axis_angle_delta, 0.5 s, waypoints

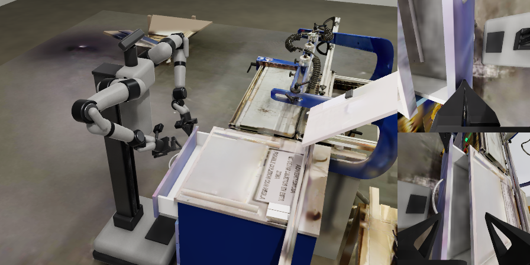R 219 -94 47, 41 66 -62, 82 2 57, 90. L 193 194 -66, 34 -28 -90, -94 -3 -35, 0. Camera 862 -1441 1166, -29 77 -56, 94 35 0

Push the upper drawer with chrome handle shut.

right position: 0.0 0.0 0.0; rotation: 0.92 -0.24 0.32 0.1; gripper: 9.0
left position: 4.0 -0.2 0.4; rotation: 0.01 -1.00 -0.05 3.6
